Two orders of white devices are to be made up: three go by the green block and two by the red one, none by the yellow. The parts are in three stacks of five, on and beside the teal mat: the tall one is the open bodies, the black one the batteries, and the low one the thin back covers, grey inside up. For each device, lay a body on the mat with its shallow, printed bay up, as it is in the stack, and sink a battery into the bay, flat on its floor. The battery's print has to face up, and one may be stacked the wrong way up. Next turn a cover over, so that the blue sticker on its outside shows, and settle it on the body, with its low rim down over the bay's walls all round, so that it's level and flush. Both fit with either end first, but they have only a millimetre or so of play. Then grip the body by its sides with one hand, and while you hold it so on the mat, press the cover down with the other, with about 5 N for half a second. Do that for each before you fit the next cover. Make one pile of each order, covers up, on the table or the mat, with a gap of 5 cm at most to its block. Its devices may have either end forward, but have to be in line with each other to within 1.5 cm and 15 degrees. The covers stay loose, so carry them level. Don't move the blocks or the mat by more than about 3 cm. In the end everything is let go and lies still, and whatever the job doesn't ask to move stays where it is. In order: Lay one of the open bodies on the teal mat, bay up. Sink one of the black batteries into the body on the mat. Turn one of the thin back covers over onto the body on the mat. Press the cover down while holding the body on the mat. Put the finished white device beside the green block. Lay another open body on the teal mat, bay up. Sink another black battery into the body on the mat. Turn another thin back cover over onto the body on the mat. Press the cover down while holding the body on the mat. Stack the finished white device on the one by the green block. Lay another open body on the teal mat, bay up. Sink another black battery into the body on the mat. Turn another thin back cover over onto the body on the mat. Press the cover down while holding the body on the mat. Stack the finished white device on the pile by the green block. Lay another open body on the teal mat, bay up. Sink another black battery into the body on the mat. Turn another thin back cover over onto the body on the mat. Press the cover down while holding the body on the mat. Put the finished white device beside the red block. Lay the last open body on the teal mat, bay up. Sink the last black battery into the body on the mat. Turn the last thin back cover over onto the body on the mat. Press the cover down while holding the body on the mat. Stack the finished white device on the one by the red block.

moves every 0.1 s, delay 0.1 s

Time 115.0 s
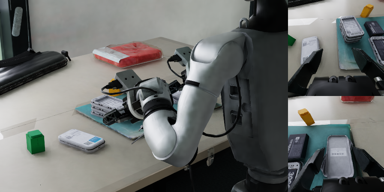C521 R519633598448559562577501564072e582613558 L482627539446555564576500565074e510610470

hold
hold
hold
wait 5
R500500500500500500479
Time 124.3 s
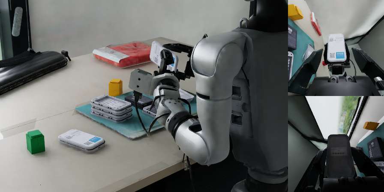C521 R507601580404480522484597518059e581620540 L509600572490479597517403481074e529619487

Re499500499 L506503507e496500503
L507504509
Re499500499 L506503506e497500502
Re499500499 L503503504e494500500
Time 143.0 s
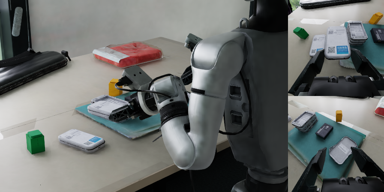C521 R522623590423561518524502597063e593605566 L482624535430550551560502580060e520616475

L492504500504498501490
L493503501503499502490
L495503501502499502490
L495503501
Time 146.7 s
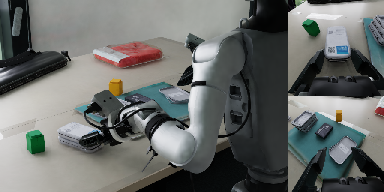C521 R522623590423561518524502597063e593605566 L466633524429548552559499581061e517608460

L499502498499499500510
L499502498
L499502498
L500502499
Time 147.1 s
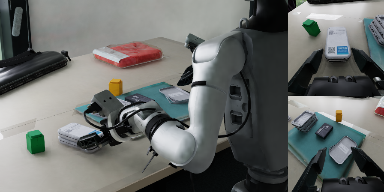C521 R522623590423561518524502597063e593605566 L466633524429547552558499581073e518608460

hold
L500498499
L500494500
L502485499
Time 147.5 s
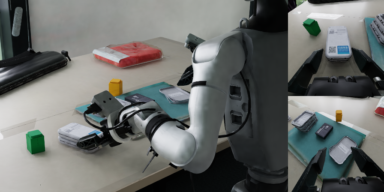C521 R522623590423561518524502597063e593605566 L466634523428548551558500582073e518608460

L504477499
L504482499
L502491500
L501498500
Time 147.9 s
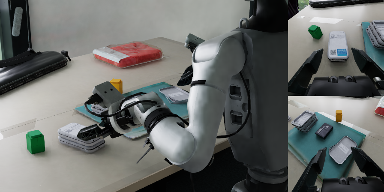C521 R522623590423561518524502597063e593605566 L466628523428548551558501582073e517608460

L500499500
hold
hold
L502491505
L503483510
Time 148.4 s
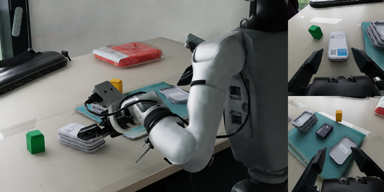C521 R522623590423561518524502597063e593605566 L467628523428548551558501582073e516607460

L506484523499502498500
L509491532498502497500
L510498529497502496500
L512505529496502495500
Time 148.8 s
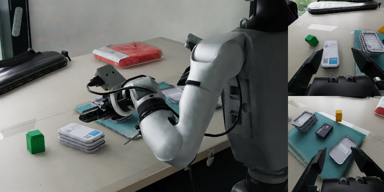C521 R522623590423561518524502597063e593605566 L467620532428547552559499581073e510610469

L512505533496502496500
L513504536496503496500
L513504536495503496500
L512504536495503496500
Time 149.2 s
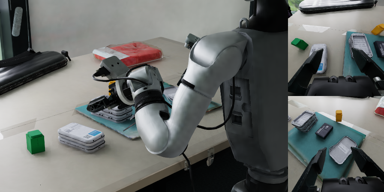C521 R522623590423561518524502597063e593605566 L471620544431550552560499580073e507612482

L512503536496502497500
L509504522497502498500
L507503518497502499500
L505501518
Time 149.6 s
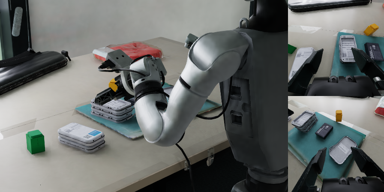C521 R522623590423561518524502597063e593605566 L474620554434554552562499579073e506612492

L506500521498501499500
L505501518
L504500515
L503499512
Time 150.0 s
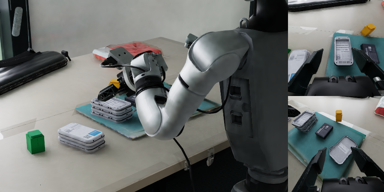C521 R522623590423561518524502597063e593605566 L475620560436556552562499578073e506611498

L504500511499501500500
L504501510
L504502510
L503502511
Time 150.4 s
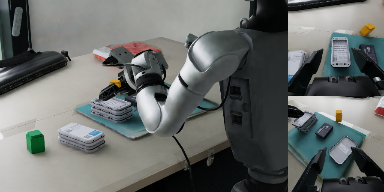C521 R522623590423561518524502597063e593605566 L476622562436558551562500578073e506610501

L503501511
L503499508
L503498506
L503497505
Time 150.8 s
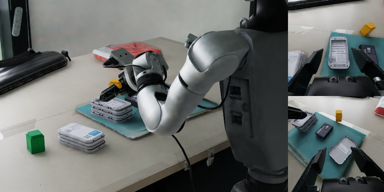C521 R522623590423561518524502597063e593605566 L476623564436558550562500579073e506610502

L503497505
L503497505
L503497505
L501498503
L501499502
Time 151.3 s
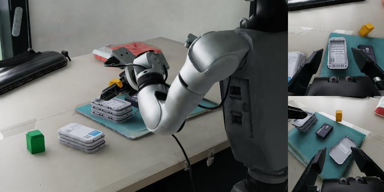C521 R522623590423561518524502597063e593605566 L477622565436557551562500578073e506610502

hold
hold
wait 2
L497507502500502500500
L494515503
